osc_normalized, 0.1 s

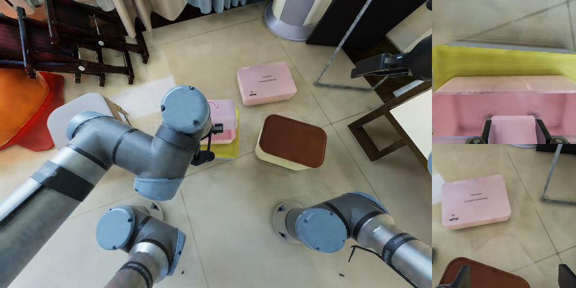R 374 -363 434, 49 -1 -87, 1 -100 1, 88. L 295 60 234, 26 1 -96, -4 100 0, 48. Camera 79 7 766, 31 1 -95, 1 -100 0

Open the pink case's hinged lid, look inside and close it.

[0.000, 0.000, 0.000, 0.000, 0.000, 0.000, -1.00, -0.009, 0.000, -0.031, 0.001, -0.043, 0.000, 0.84]
